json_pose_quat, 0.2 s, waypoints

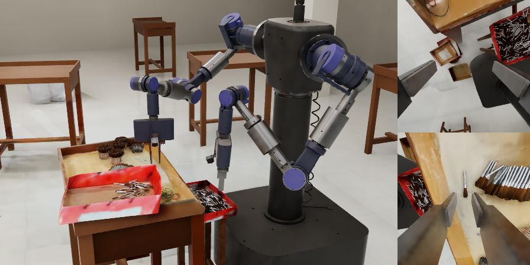R 548 -31 48, 3 14 -99, 98 -22 0, 24. L 390 276 69, 5 -2 -100, -34 -94 0, 89. Camera 978 1679 808, -32 -88 -34, -94 34 0
{"right": {"position": [0.548, -0.031, 0.048], "rotation": [0.046, -0.779, -0.623, -0.055], "gripper": 0.024}, "left": {"position": [0.390, 0.276, 0.069], "rotation": [0.004, 0.985, -0.173, 0.028], "gripper": 0.089}}

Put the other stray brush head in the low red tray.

{"right": {"position": [0.547, -0.033, 0.016], "rotation": [0.024, -0.771, -0.636, -0.029], "gripper": 0.020}, "left": {"position": [0.388, 0.273, 0.067], "rotation": [0.003, 0.985, -0.168, 0.027], "gripper": 0.090}}
